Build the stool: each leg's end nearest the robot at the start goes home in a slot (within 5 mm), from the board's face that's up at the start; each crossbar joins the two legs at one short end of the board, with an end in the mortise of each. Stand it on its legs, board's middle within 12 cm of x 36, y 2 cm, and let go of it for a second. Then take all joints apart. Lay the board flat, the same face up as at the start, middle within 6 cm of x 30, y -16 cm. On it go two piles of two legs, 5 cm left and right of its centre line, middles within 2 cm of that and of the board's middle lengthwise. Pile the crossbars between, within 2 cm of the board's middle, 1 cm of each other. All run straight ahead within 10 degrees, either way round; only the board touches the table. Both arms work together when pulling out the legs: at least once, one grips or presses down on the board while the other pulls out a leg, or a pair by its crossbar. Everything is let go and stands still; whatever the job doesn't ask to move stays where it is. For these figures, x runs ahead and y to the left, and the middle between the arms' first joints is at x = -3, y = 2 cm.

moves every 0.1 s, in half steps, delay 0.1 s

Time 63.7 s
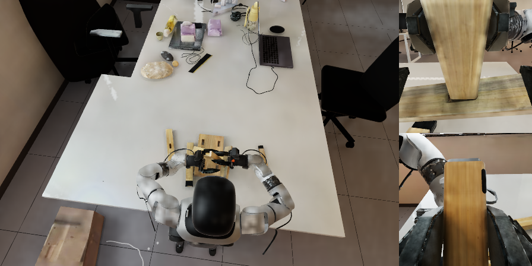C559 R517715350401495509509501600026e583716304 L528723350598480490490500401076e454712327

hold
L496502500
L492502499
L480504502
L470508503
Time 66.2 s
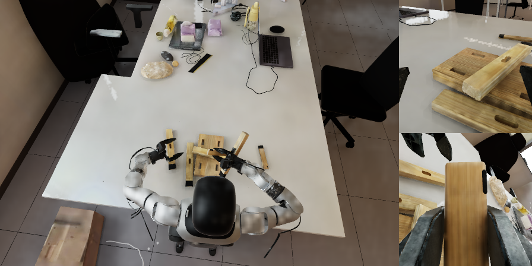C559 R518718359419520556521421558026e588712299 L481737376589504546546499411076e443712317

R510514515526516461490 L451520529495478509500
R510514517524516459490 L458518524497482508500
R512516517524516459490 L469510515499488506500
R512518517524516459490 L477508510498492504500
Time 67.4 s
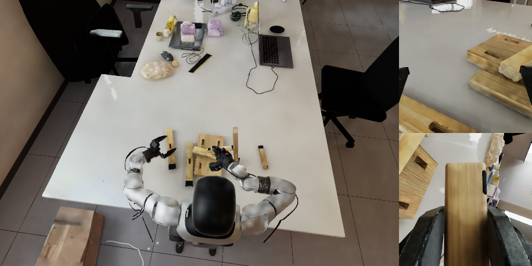C559 R520725366455543578462411526026e582707313 L472740382580510559559500419076e443713317

R514516519511510455490
R514514521509508453490
R512516519505506453490
R514520519503504453490
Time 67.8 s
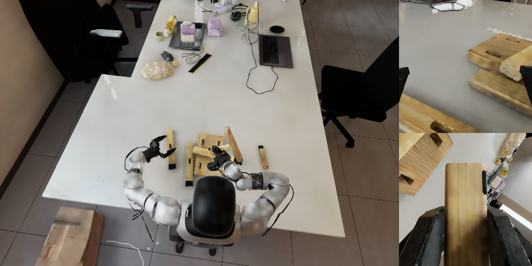C559 R522729369472551582438426525026e577705319 L471740382580510559559500419076e443713316

R512520519503504453490
R512522517501504454490
R510520517499502454490
R514520521497502452490
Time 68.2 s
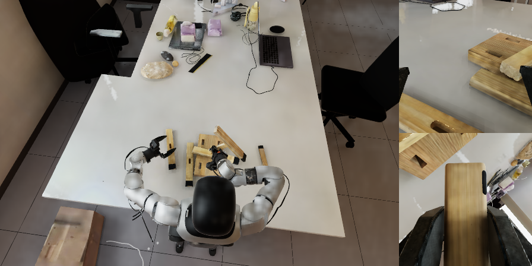C559 R523732371486556581422443526026e572702324 L471740382580510559559500419076e443714316

R512520521493500452490
R512526519489498453490
R514528519485498455490
R512528519486500457490
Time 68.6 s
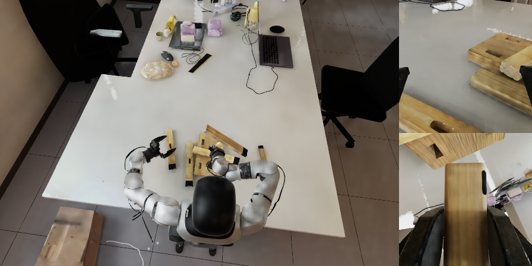C559 R525736373501562578409468526026e567698327 L471740382580510559559500419076e443714316

R512530515488500465490
R509528513493500475490
R511522511498502484490
R507514509501502492490
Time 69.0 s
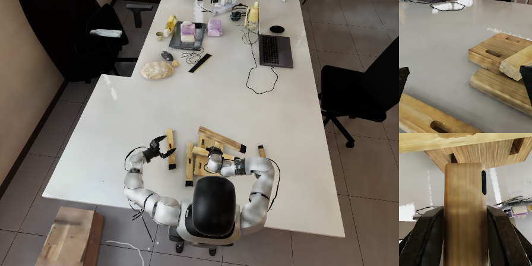C559 R525741375511567573404487526026e562697330 L471740382580510559559500419076e443714316

R507512509e488492505
R505514508e490494503
R507516505
R507514507
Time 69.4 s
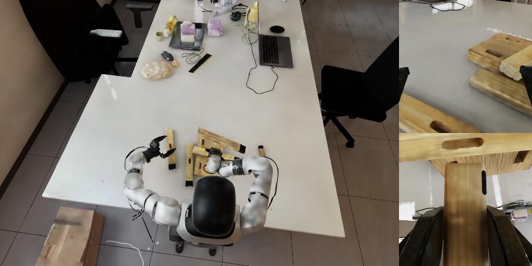C559 R526744375513567573404490526026e560696330 L471740382580510559559500419076e443714316

R505508508
R503502508
R503498508
R503496508
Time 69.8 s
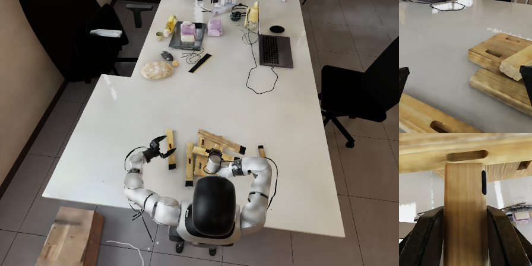C559 R526746375513568572404490527026e560697330 L471740382580510559559500419076e443714316

R503496508
R503496508
R501496506
R500496504
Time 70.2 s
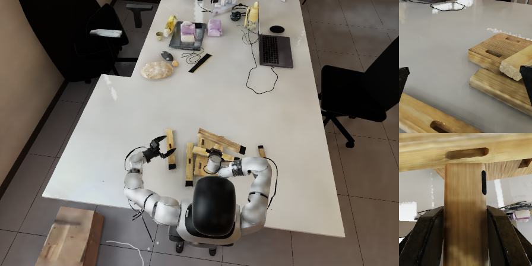C559 R526746375513567573404490527026e560698330 L471740382580510559559500419076e443714316

hold
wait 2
R500504504
R498510504
R496510504
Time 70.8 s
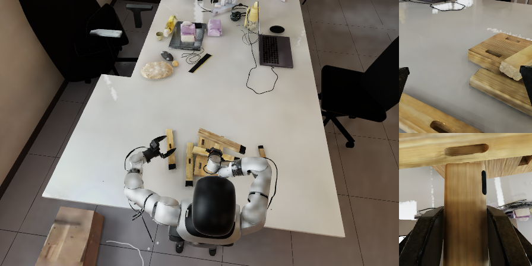C559 R526746376514566574404489527026e560698330 L471740382580510559559500419076e443714316

R496510500
R498510500
R498512500
R498512500
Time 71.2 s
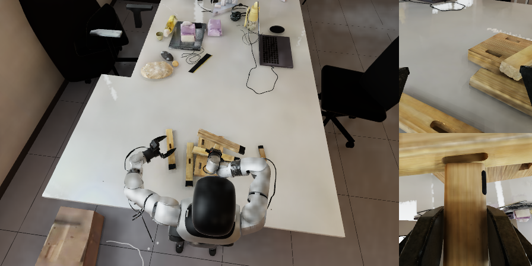C559 R526748376514566574404490527026e559699330 L471740382580510559559500419076e443714316

R498512500
R498514500
R498518498
R498516500
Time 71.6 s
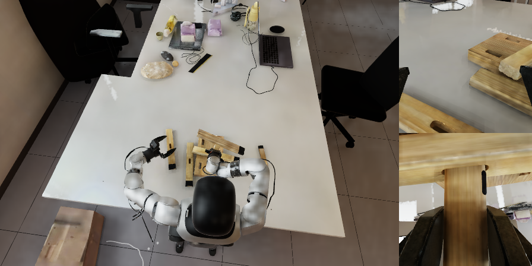C559 R526749376514566574404490527026e558700330 L471740382580510559559500419076e443714316

R498512500
R498514500
R496516500
R498514500
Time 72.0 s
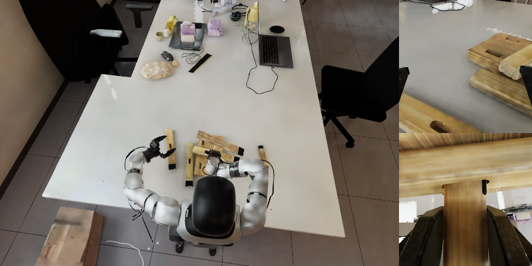C559 R525752377514566574404489527026e558702330 L471740382580510559559500419076e443714316

R500508500
R500500500500500500490
hold
hold
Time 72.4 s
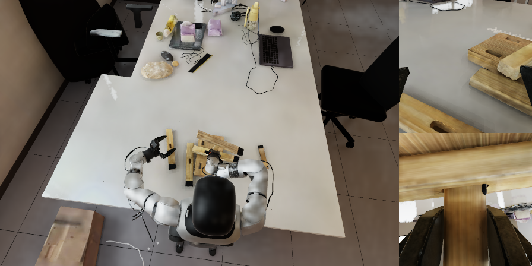C559 R525752377513565575404489527026e557702330 L471740382580510559559500419076e443714316

hold
R501512492496500498490
R500522484492498499490
R500532478486498497490
R501542472481498496490
R502548466479498494490
R502554462477498494490
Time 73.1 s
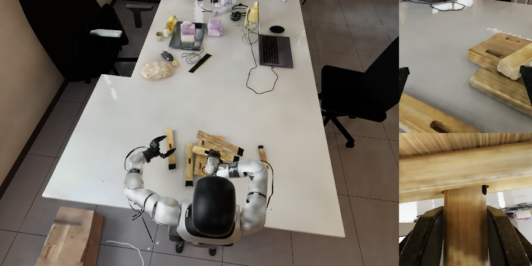C559 R525752377513565574405488528026e557703330 L471740382580510559559500419076e443714316

R504554461477498494490
R504556459475496494490
R504550463477496494490
R504548465479496494490
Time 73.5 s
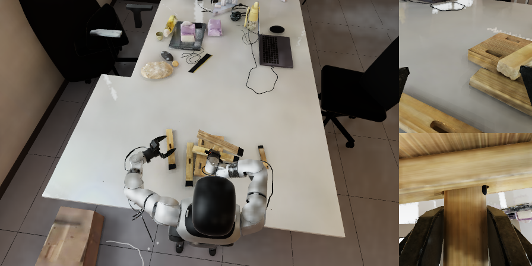C559 R525752377514566574405488529026e557703330 L471740382580510559559500419076e443714316

R503538474485498495490
R502528482490498497490
R503514490496498496490
R502500498500498498490
R502490500502498498490
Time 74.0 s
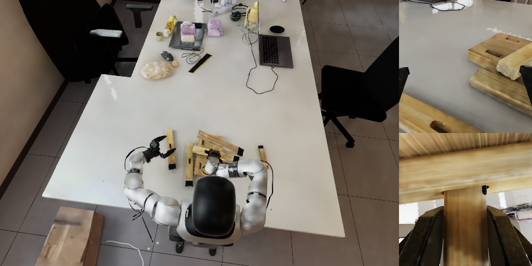C559 R525752377514566574405488528026e557702330 L471740382580510559559500419076e443714316

R504478502
R506466499
R504454500
R500470498
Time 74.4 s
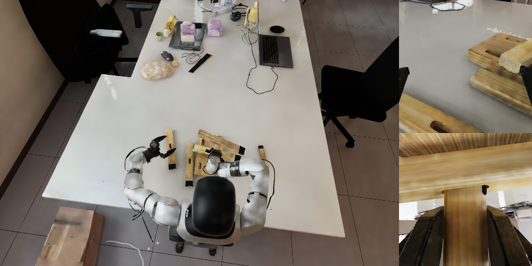C559 R527749377515565574404490528026e558700330 L471740382580510559559500419076e443714316

R496486496
R498496498
R498496500
hold
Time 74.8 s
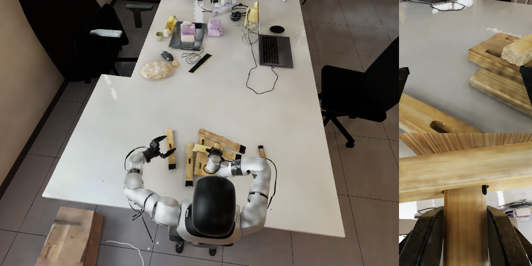C559 R526746377514566574404490527026e559698330 L471740382580510559559500419076e443714316

R498496500
hold
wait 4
R495474509507500509490
R491448515512502519490
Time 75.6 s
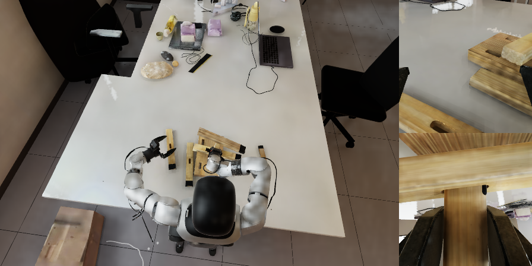C559 R526745377513566574404488527026e560697330 L471740382580510559559500419076e443714316

R484434524519502530490
R477438527520502538490
R475442529520500542490
R477444531521500544490
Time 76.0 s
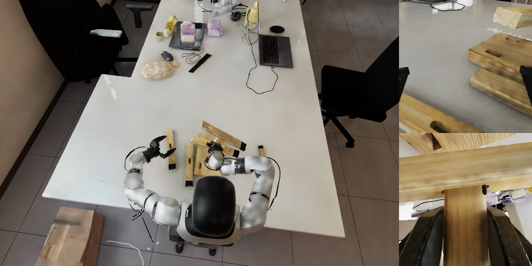C559 R524736381504560580408470527026e562696330 L471740382580510559559500419076e443714316

R477450529517498545490
R477454531515498545490
R479462528513496547490
R479464530511496547490
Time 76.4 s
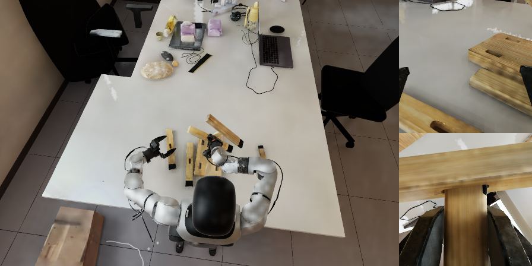C559 R519728386488552585419446522026e565697328 L471740382580510559559500419076e443714316

R483470530509496547490
R481472528507496546490
R481480526505494546490
R481480526505492546490
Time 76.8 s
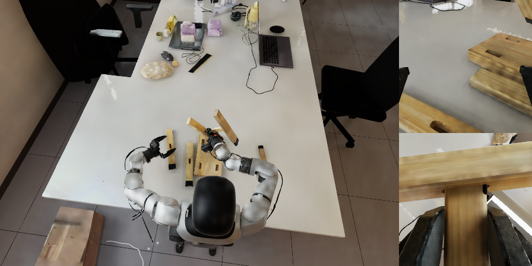C559 R516724391473542587439423518026e567702327 L471740382580510559559500419076e443714316

R477486527503490548490 L504502500
R477488527501488548490 L508504501
R476492525497488547490 L535514504
R480494524495488547490 L557526508
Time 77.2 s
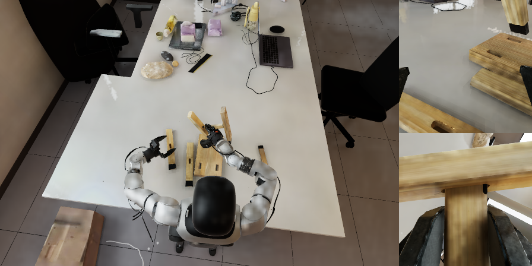C559 R513723395459534585458411515026e567706326 L472740383579510560560500420076e444714317

R480496518494488541490 L575532508
R484500516496490535490 L580532512
R485500512497490528490 L573530511
R489502507498492520490 L553522507
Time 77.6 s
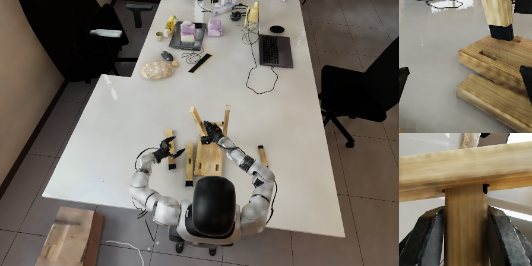C559 R511723399448526582477404517026e565708325 L484746385580510560560499420076e448717319

R492504503499494512490 L539518506
R492508499499496510490 L537514508
R490510499499496508490 L537514508
R492508499499498508490 L533512505
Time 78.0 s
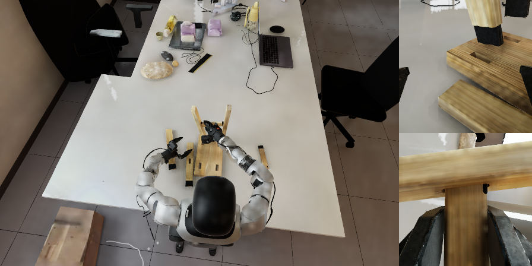C559 R510725400445524580483403517026e564709325 L492749386580510560560498420076e452720321

R492504499499498506490 L525510506
R492504497499498506490 L522506504
R492502497501496506490 L522504502
R492502497501496506490 L522504502
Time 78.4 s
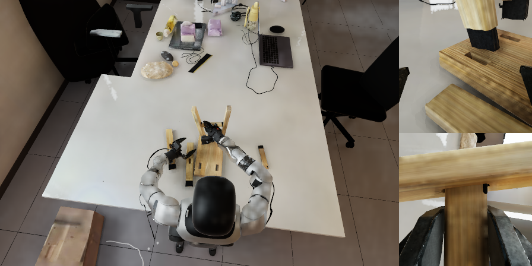C559 R510726400445523580485403518026e564710325 L495752387579510560560499420076e456722322

R492504497 L522504502
R492504497 L522504502
R492502497 L514502503
R492500497 L510498501
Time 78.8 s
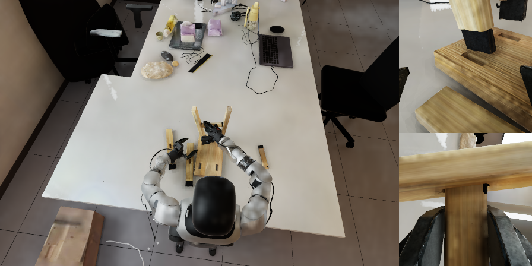C559 R510727400444522580486403518026e563711325 L498753387579510560561499421076e458723322

R491500495 L508496499
R491500495 L508496499
R491498495 L504496500
R494498497 L504496500
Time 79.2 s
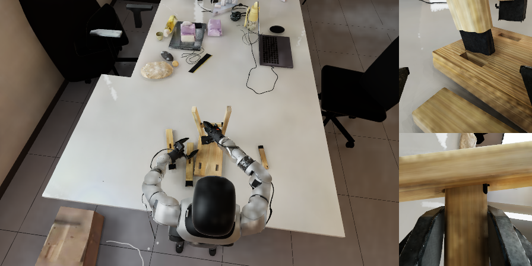C559 R510727400444522580486402518026e563711325 L498753387579511560561499421076e458723322

R494500497 L506498499
hold
hold
hold
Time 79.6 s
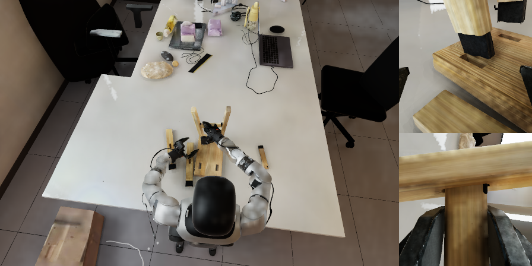C559 R509727400443522579487402517026e563711325 L498753387579511560560500420076e458723323

hold
hold
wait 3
R498500502498506500490
R496500504496512500490
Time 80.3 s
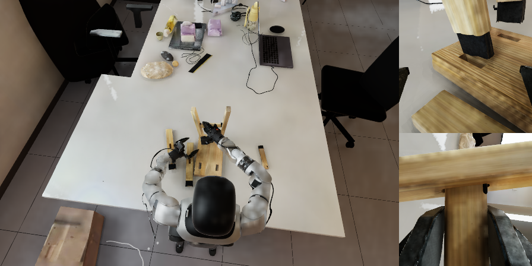C559 R509727400443522579487402517026e563711325 L499753387580511560560500420076e458723323

R496502504496512500490
R500504504498508500490
R504506504
R504506502
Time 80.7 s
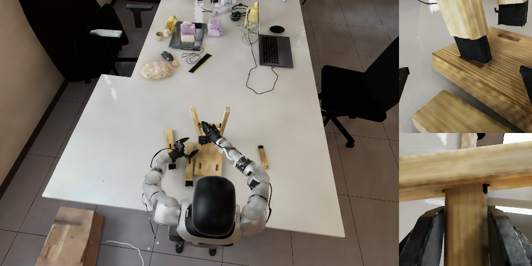C559 R508727400447523581489403520026e561712326 L499753387580511560560500420076e458723323

R504506502
R502508500
R502508502
R502508500
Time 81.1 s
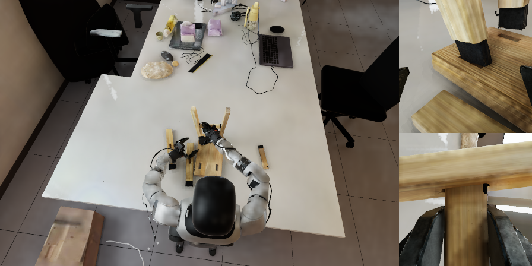C559 R508728400447523582490403521026e561712325 L499753387580511560560500420076e458723323

R502506502
R500506500
R500508500504498498490
R502510500
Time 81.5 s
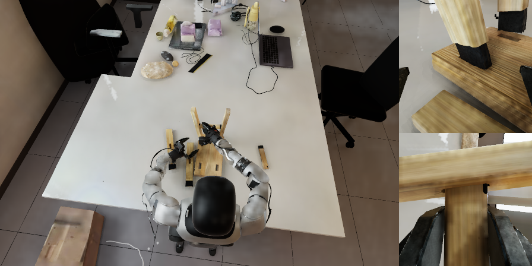C559 R508729400447522582490403520026e561713325 L499753387580511560560500420076e458723323

R500508500
R502508500
R502508500
R502508498
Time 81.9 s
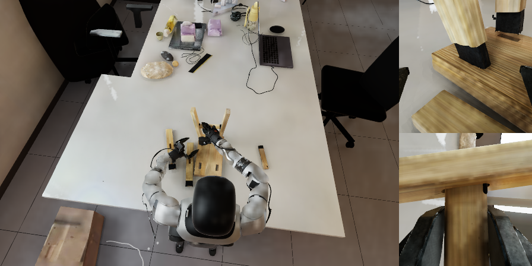C559 R508729400447521582491402519026e561713325 L499753387580511560560500420076e458723323

R502508500
R502508500
R504508500
R504506500
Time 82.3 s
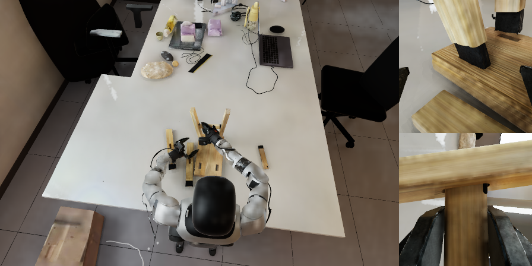C559 R508729400446520582490402518026e561713325 L499753387580511560560500420076e458723323

R504506500
R504506500
R502506500
R500500500
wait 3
R500496502
R500494504
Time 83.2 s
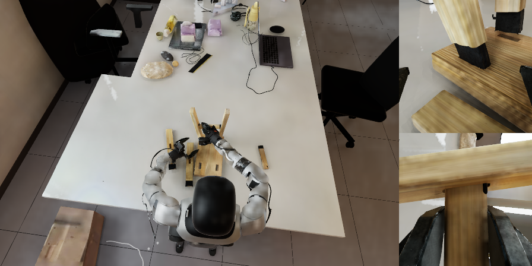C559 R508729400446521582489402518026e561713325 L499753387580511560560500420076e458723323

R501492508504500502490
R501492510508500501490
R501494508508502501490
R501494506506500499490
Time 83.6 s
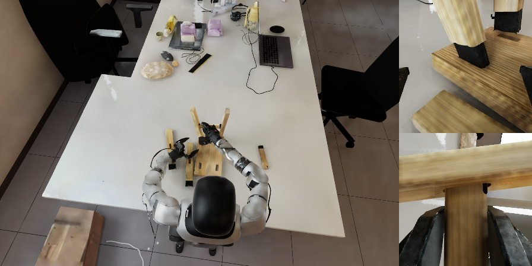C559 R508729401446521582489402517026e560713325 L499753387580511560560500420076e458723323

R498492502
R496488502
R496482502507500505490
R496482504507500505490
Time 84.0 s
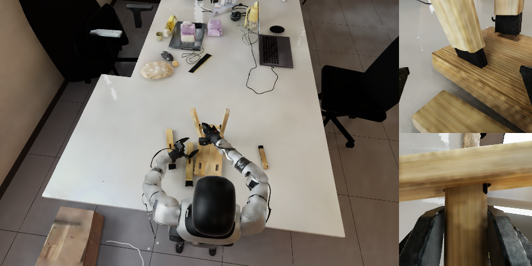C559 R508731401447522582487403518026e560713325 L499753387580511560560500420076e458723323

R494482503507500505490
R496484502
R496486502
R498490502
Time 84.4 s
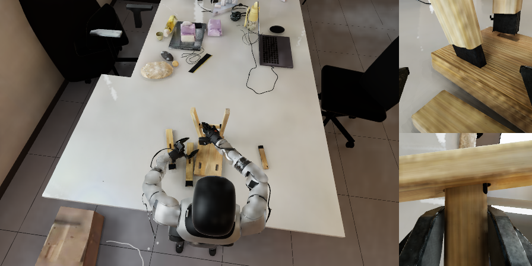C559 R508730401447520582489402516026e560713325 L499753387580511560560500420076e458723323

R498494500
hold
hold
hold
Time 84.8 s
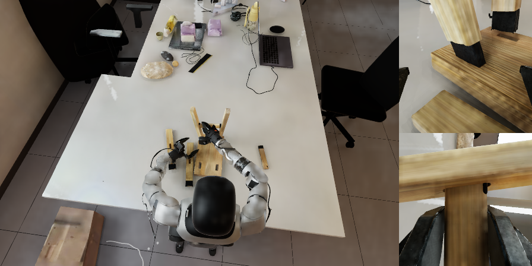C559 R508729401447519582489402516026e560713325 L499753387580511560560500420076e458723323

R500504500
R500508500
R500510500
R500514498
R502516498
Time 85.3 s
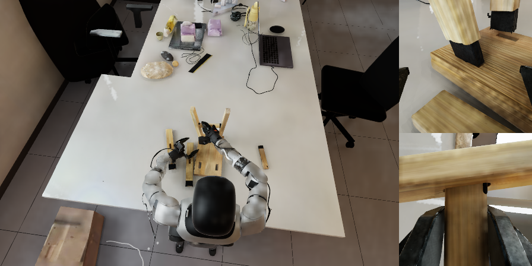C559 R508729402447518583490402515026e560713326 L499753387580511560560500420076e458723323

R502518496
R502518496
R502518496
R502518496
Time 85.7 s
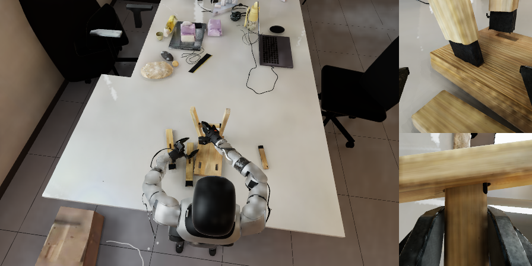C559 R508729402447517583490401514026e560713325 L499753387580511560560500420076e458723323

R502518496
R502516496
R500512498
R500506498
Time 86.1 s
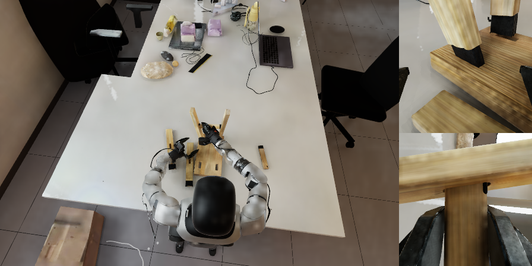C559 R508731401447518583490402515026e560713325 L499753387580511560560500420076e458723323

hold
hold
hold
R506502501498508498490
R515502505495514494490
